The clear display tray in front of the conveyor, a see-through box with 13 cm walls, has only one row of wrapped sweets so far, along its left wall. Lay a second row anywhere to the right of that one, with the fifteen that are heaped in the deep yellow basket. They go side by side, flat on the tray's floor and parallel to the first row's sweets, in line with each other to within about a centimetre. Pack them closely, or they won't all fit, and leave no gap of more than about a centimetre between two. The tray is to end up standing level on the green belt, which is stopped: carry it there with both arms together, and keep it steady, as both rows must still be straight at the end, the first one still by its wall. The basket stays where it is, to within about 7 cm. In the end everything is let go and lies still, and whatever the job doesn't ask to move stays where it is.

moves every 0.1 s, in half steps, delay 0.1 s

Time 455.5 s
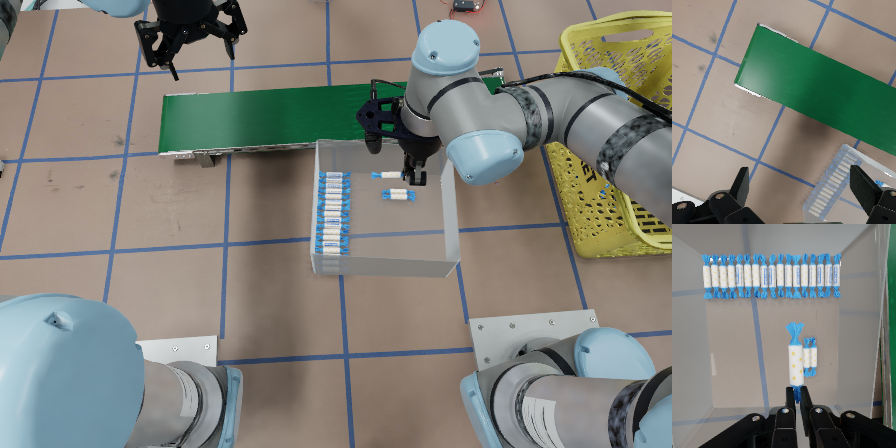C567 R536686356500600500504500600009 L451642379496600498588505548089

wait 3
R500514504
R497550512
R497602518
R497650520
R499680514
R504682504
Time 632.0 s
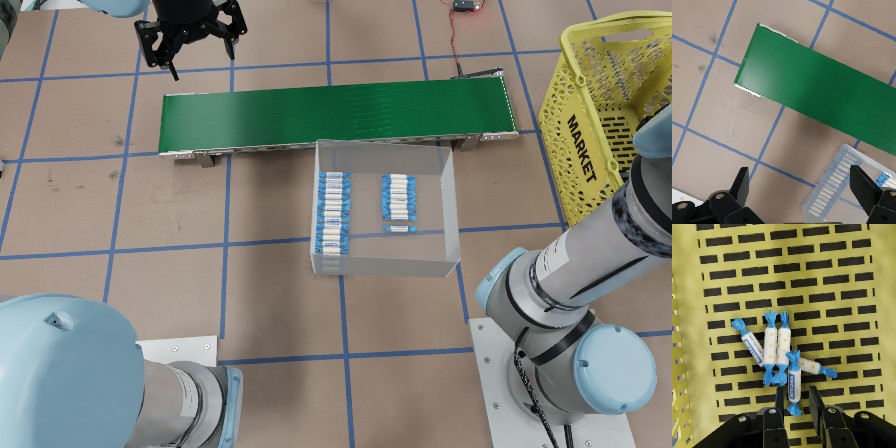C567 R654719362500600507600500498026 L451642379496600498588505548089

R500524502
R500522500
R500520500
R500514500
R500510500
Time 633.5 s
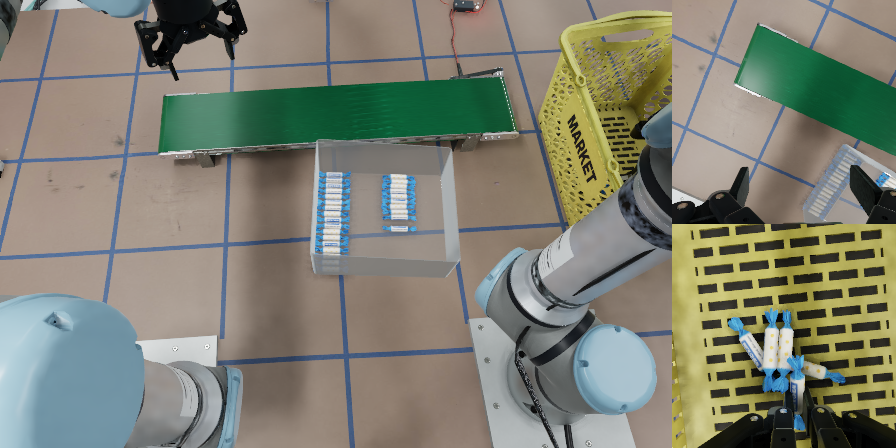C567 R654722362500600507600500498012 L451642379496600498588505548089

R504480500
R504488500
R504492500
R504494500
R504496500
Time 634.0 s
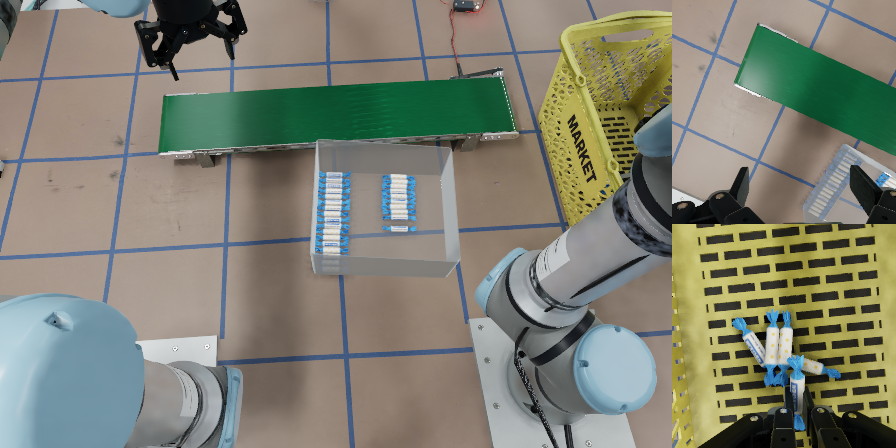C567 R654719362500600507600500498012 L451642379496600498588505548089

R502496500
hold
hold
hold
hold
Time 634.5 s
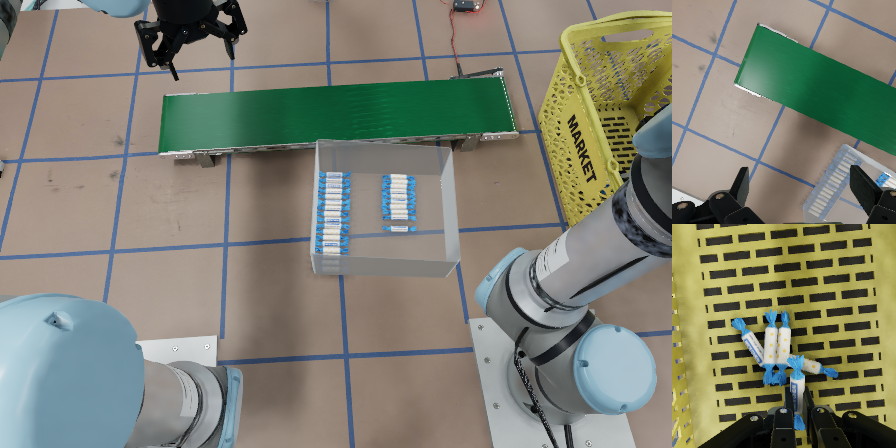C567 R654719362500600507600500498012 L451642379496600498588505548089

hold
R500494504
R501474512
R503442524
R500402538496500502490
R493358548
R483318551494500502490
R467286546492500500490
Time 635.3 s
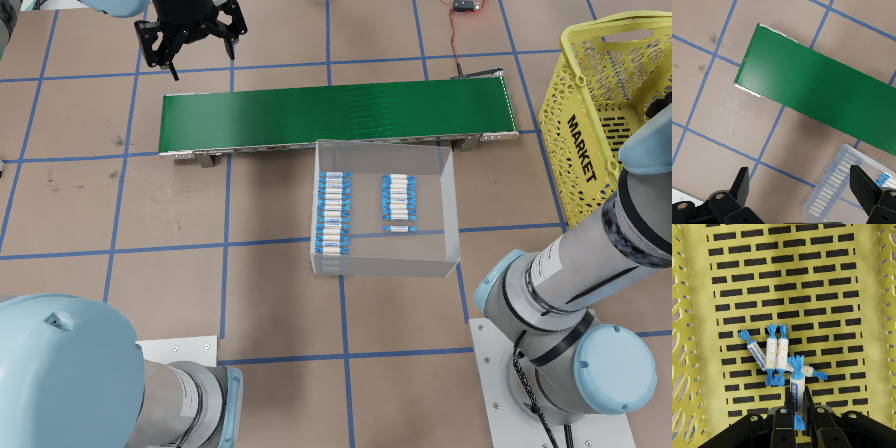C567 R655708366499600506600501498012 L451642379496600498588505548089

R450262535492500500490
R435252521492500500490
R443308509
R436316495
R435330485496500500490
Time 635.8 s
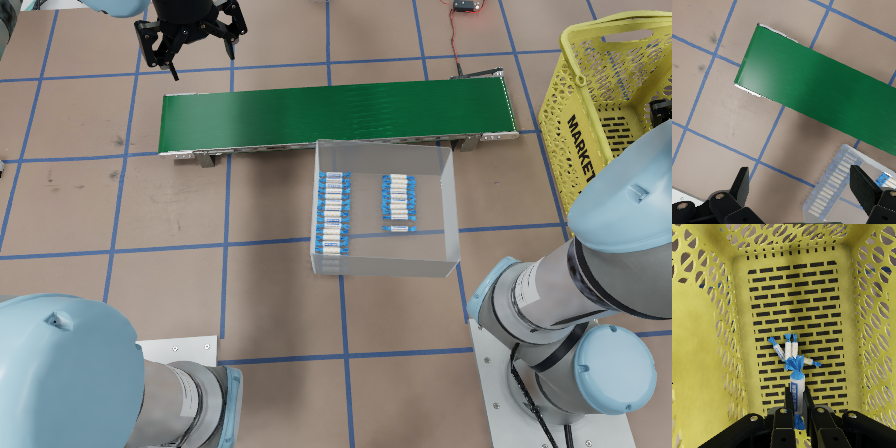C567 R648675371499600502600501498012 L451642379496600498588505548089

R437344481
R445374479
R461414484
R476450491
R486474495
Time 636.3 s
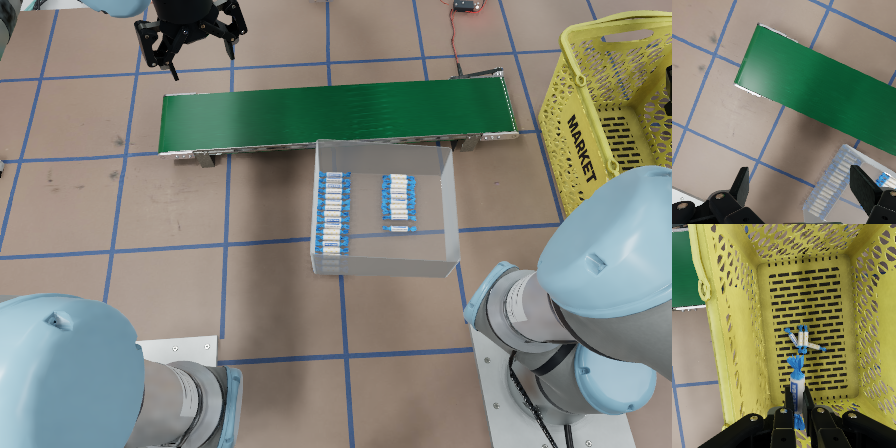C567 R640654369499600501600501498012 L451642379496600498588505548089

R494488498
R496494500
hold
hold
hold
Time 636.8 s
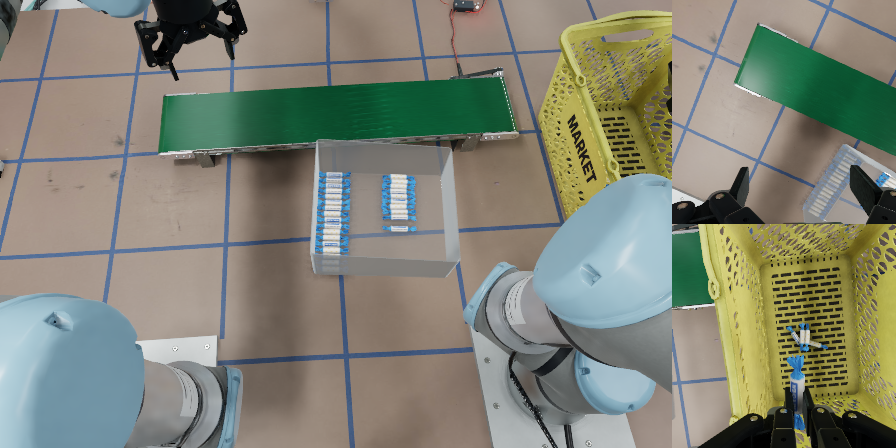C567 R639652368499600501600501498012 L451642379496600498588505548089

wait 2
R494504502498496500490
R474510509498488500490
R441522517496476498490
R401534525494460498490
R358550530492446498490
R318562528490430495490
R283572520488418495490
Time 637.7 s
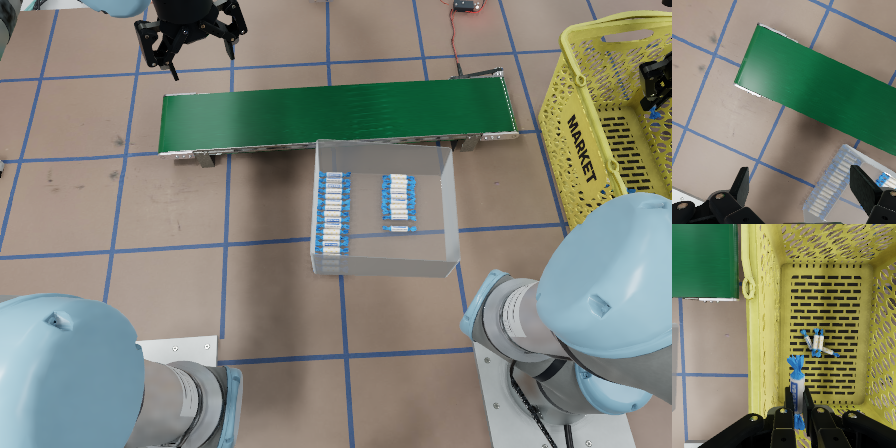C567 R628655371501600499599500513012 L451642379496600498588505548089

R255580505488406493490
R306564498490426495490
R293566479490420493490
R282570458490414493490
R261578435490404491490
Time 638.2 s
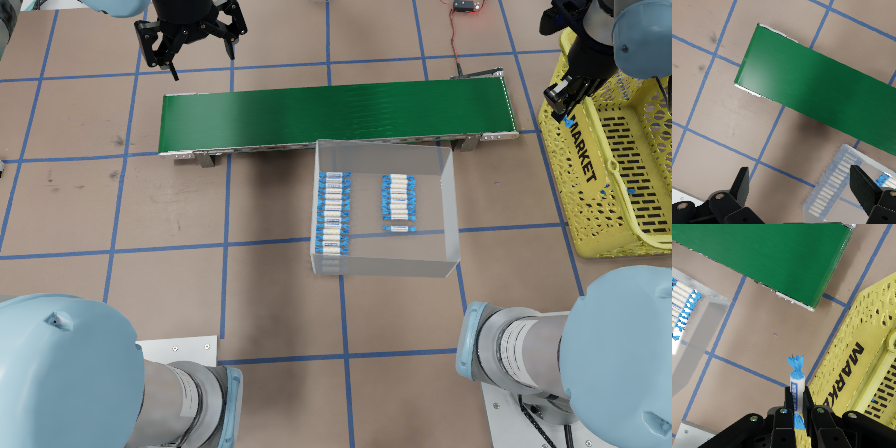C567 R596665373505600494585499553012 L451642379496600498588505548089

R309564442492422494490
R306566424492418492490
R311566406492416492490
R308570386493410490490
R315570372493408490490
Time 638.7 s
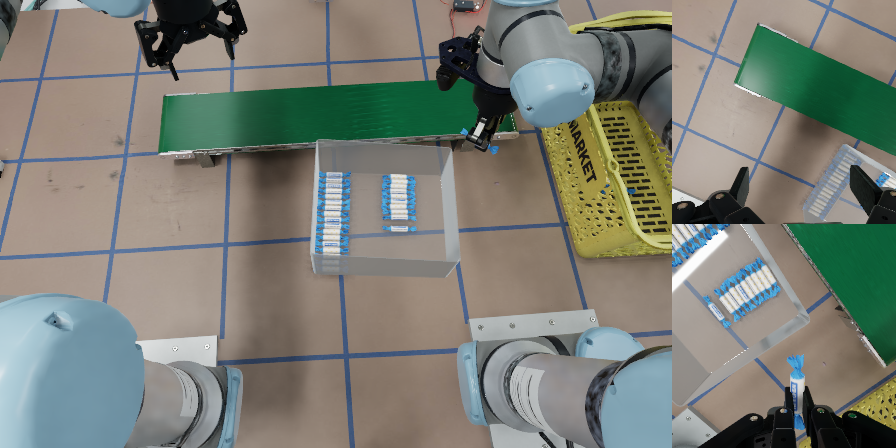C567 R565675363512599494554499584012 L451642379496600498588505548089

R333566369493414490490
R360558374495424490490
R390548392494438492490
R424536418496454494490
R453524445498470496490
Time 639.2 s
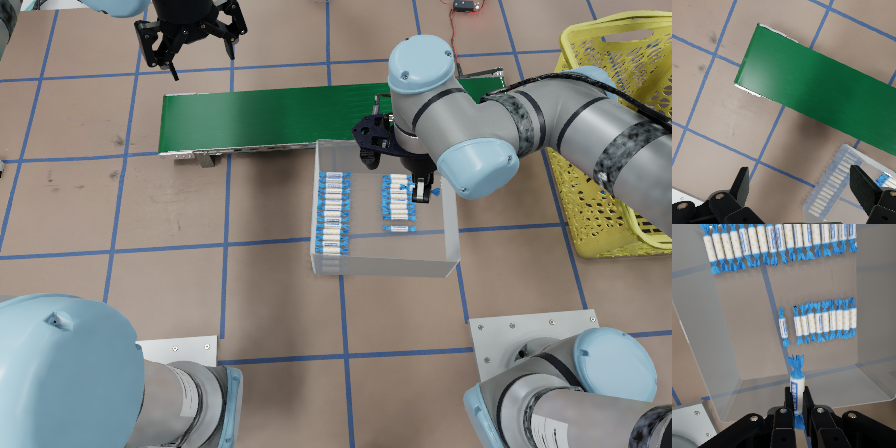C567 R540684345519598497514500599012 L451642379496600498588505548089

R474516469498482498490
R487510483500490498490
R494506492
R498504496
R500504498
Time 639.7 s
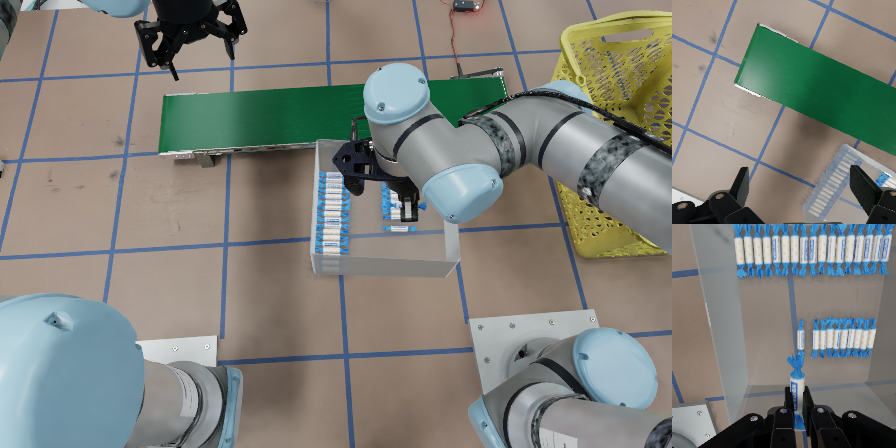C567 R536686340520598499504500600012 L451642379496600498588505548089

R500504498
hold
hold
hold
hold
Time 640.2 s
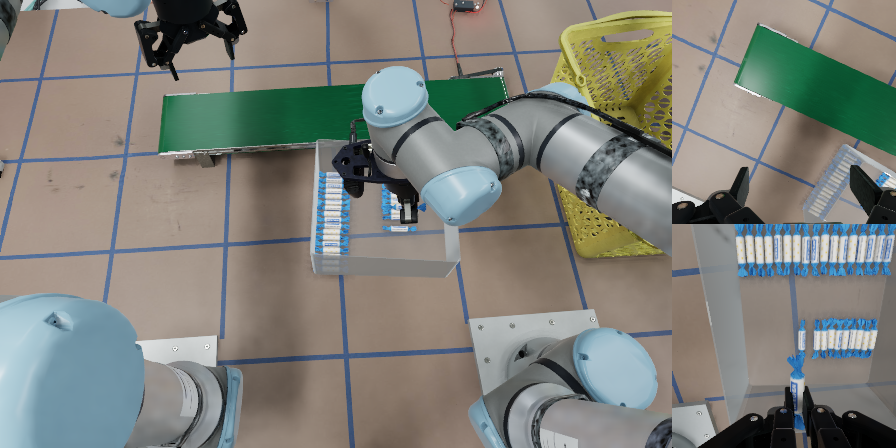C567 R536686339521598499504500600012 L451642379496600498588505548089

hold
R500514502
R496552508
R495602510
R496650508
R498678500
R505678490
R507648486
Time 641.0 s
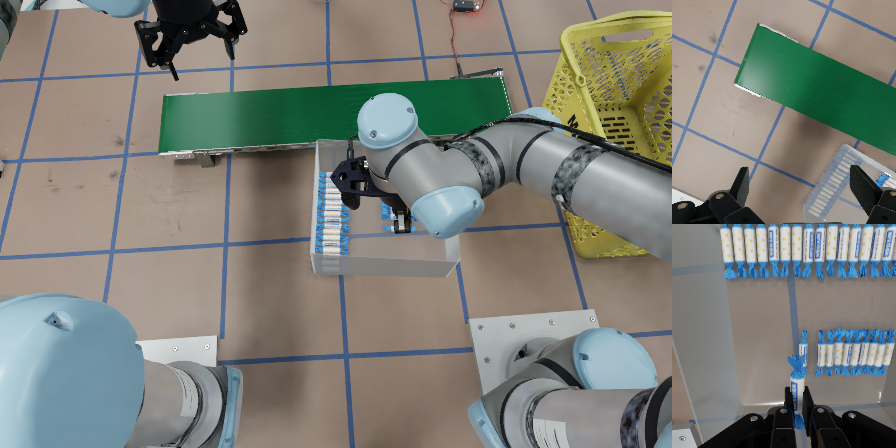C567 R535702340521598499504500600011 L451642379496600498588505548089

R507602486
R505560490
R502532494
R502514498
R500506498
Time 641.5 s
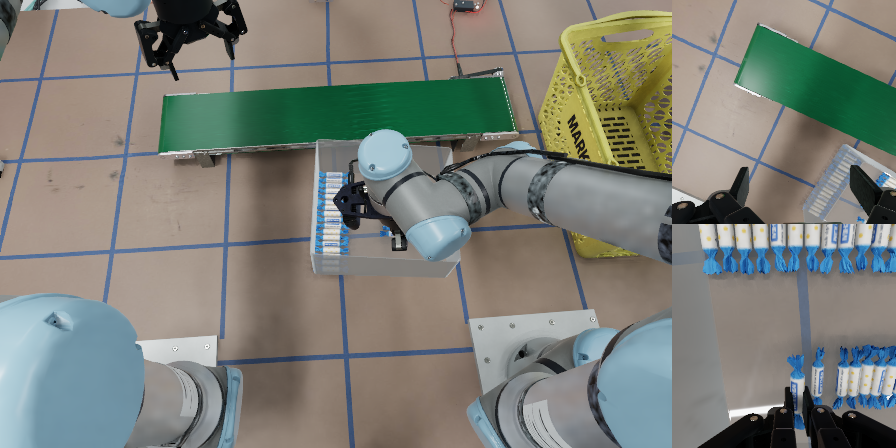C567 R536718339521598499504500600011 L451642379496600498588505548089

hold
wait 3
R500512500496500500490
R498524500494500500490
R498532500492500502490
R498532502494500502490
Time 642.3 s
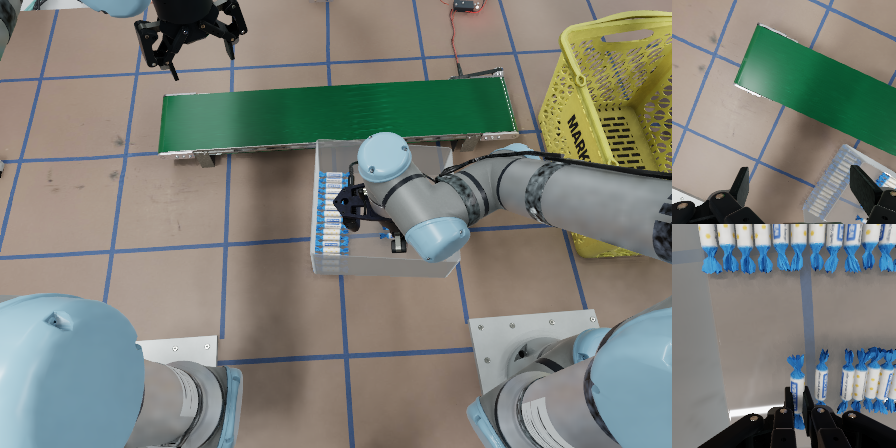C567 R536719338521598498504501600011 L451642379496600498588505548089

R498528502
R499520512
R501512518
R503506524
R503502528
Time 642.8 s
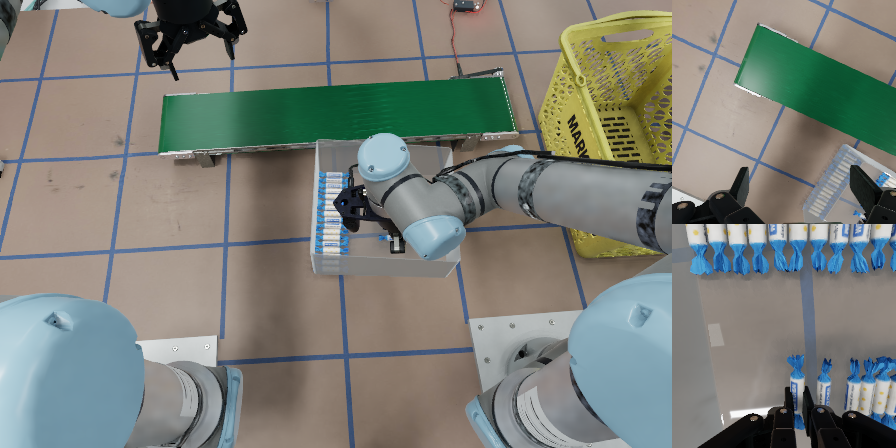C567 R536723339520598496504504600011 L451642379496600498588505548089

R500500530
R505500520
R509498513
R512498503
R514498499
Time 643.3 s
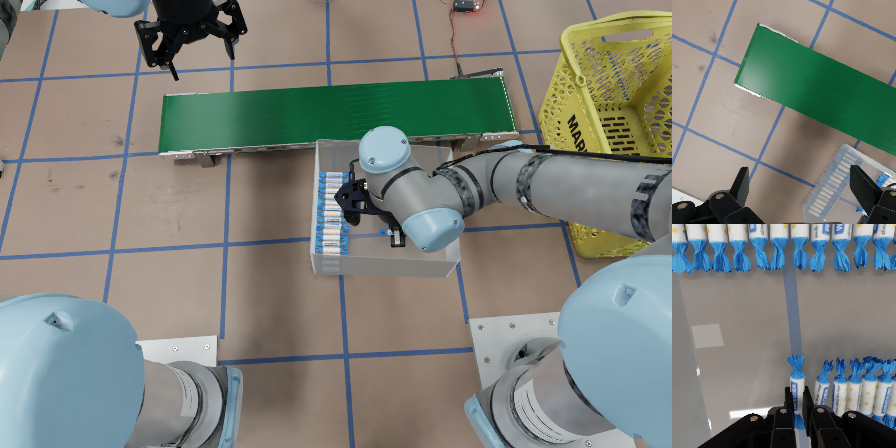C567 R536724342520598496504504600011 L451642379496600498588505548089

R512498497
R510498499
R506498500
R504498500500500500514
R502498502500500500510
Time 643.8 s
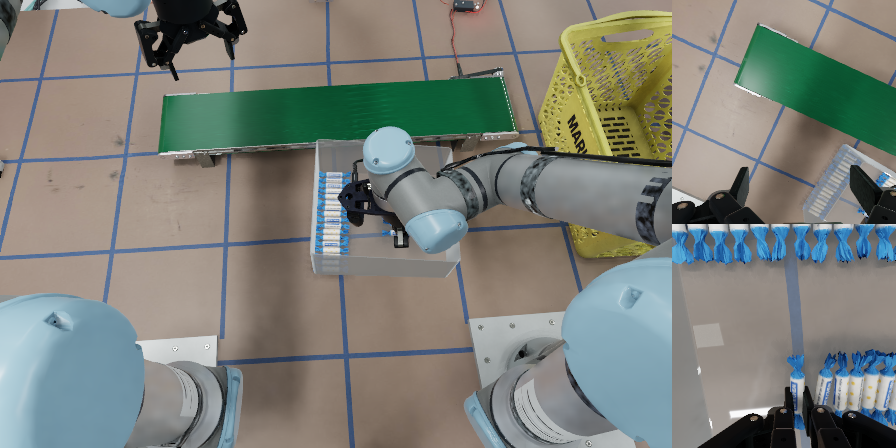C567 R538724342520598496504504600011 L451642379496600498588505548089

R502498502500500500510
R502498500500500500510
R502486500500500498506
R500476500
R500466500
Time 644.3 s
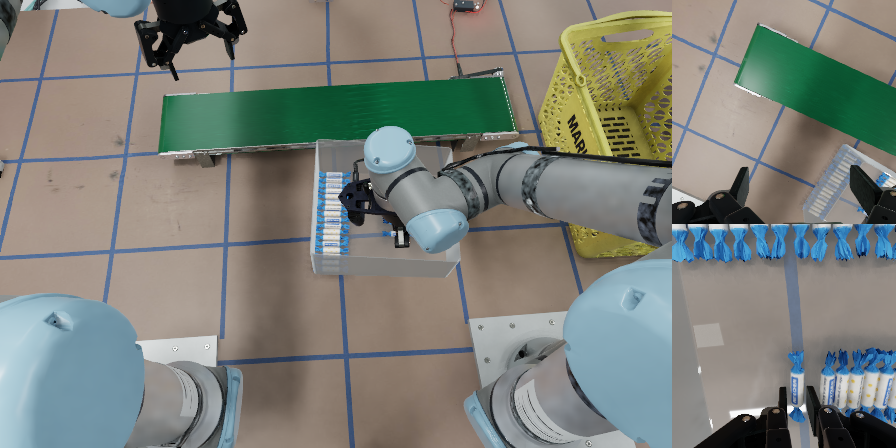C567 R538723342520598495504504600021 L451642379496600498588505548089

R498470502
R498478502
R498488502
R498494500
hold
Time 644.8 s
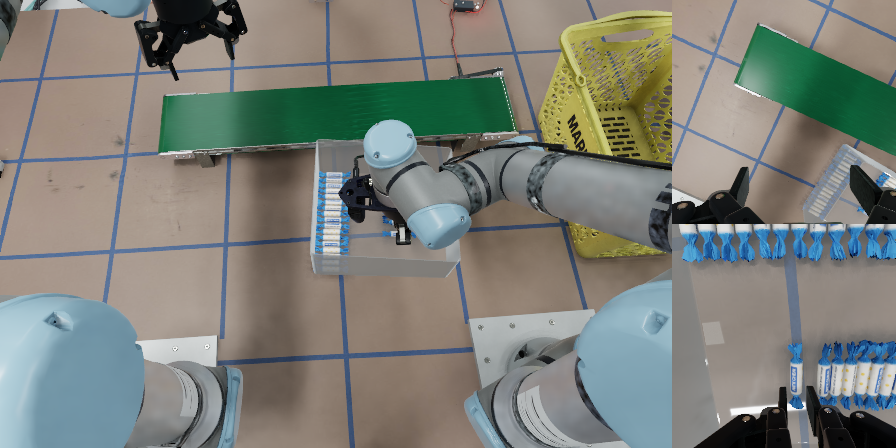C567 R538719342521598495504504600021 L451642379496600498588505548089

hold
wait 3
R498488504
R495454510
R495404514
R495352514
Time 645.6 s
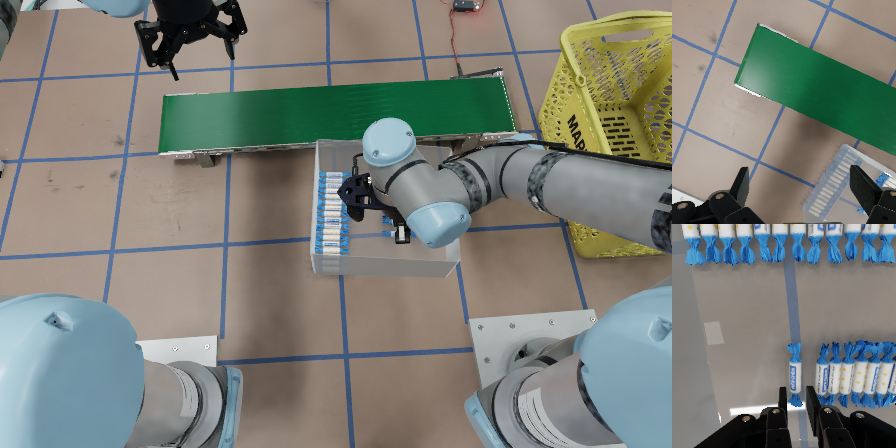C567 R538717342521598496504504600021 L451642379496600498588505548089

R500316508
R504308498
R506336492
R507384490
R506428492
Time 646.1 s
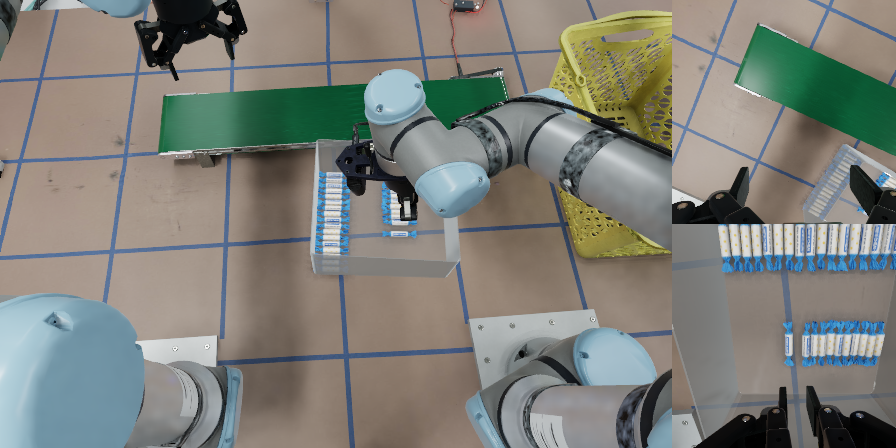C567 R537693343521598496504504600021 L451642379496600498588505548089

R504462496
R502482498
R502492500
R502496500
hold
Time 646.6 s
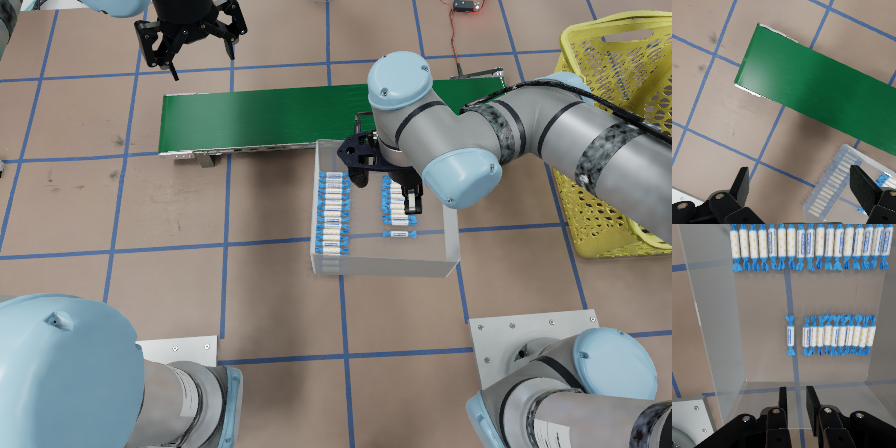C567 R538687343521598496504504600021 L451642379496600498588505548089

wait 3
R506498506
R519492523498502502500
R542482546498506506500
R572468576496510508500
R607454602495512512500
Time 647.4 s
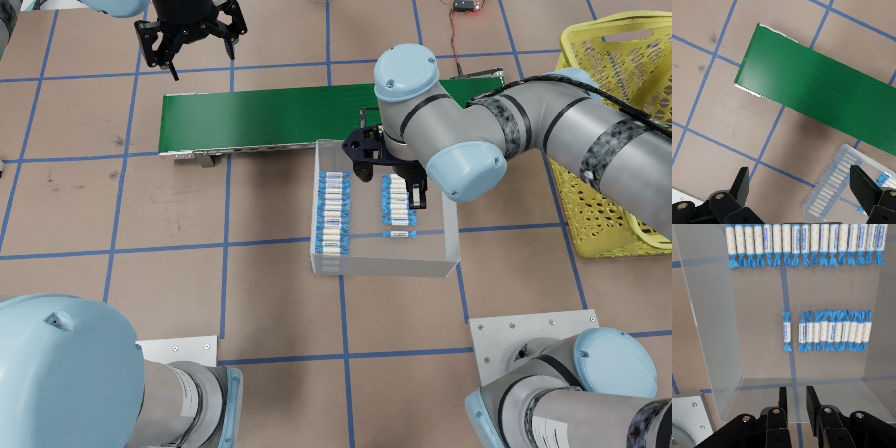C567 R540685345520598495505504600021 L451642379496600498588505548089

R644440622495516514500
R681430634497518516500
R717420634499520516500
R677436602501516514500
R701430591503516514500
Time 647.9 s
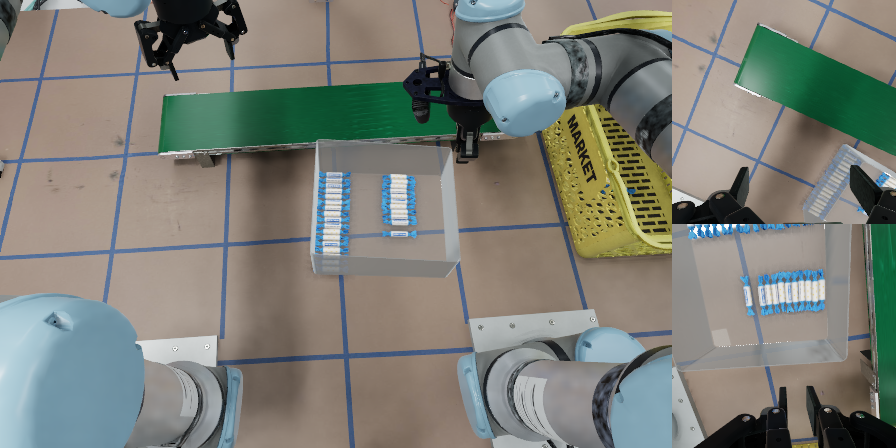C567 R562676363513599492513507599021 L451642379496600498588505548089

R722424576503516514500
R755414566505518514500
R708432545505514510500
R721428528507514510500
R724428510510516509500
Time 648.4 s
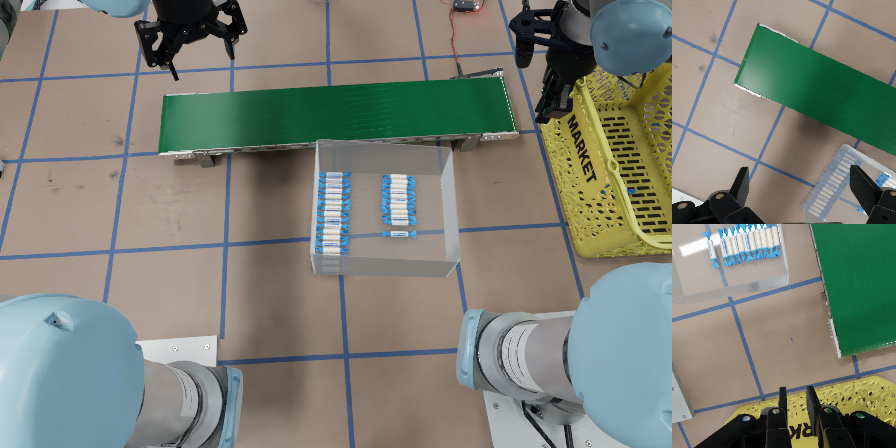C567 R595665375505600493521506598021 L451642379496600498588505548089

R735424494510516509500
R733424478510516507500
R712428467510514507500
R676440463510512505500
R630456469508508502500
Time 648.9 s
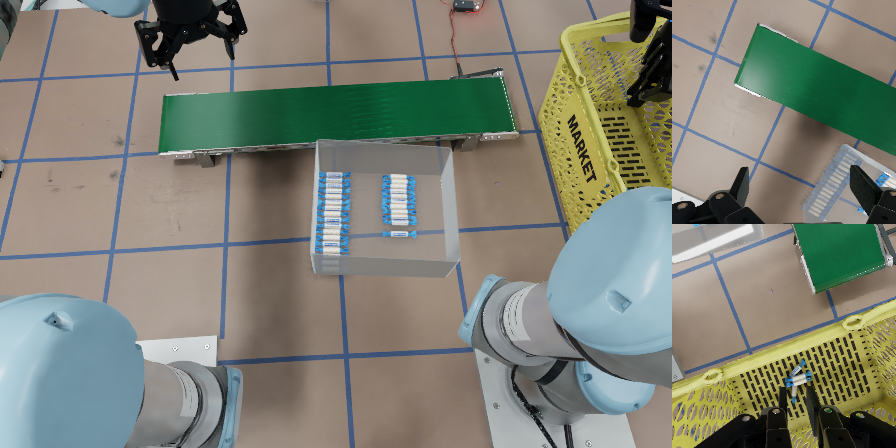C567 R629654374501600497528503596021 L451642379496600498588505548089

R583472478504506502500
R547484486
R522492493
R510496497
R504500500
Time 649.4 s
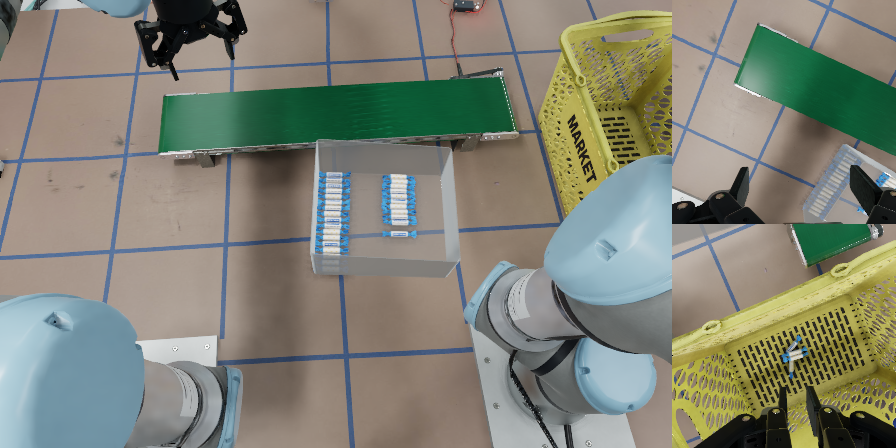C567 R642650371500600499531501595021 L451642379496600498588505548089

hold
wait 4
R504510502
R518538509
R535584518
R555636521
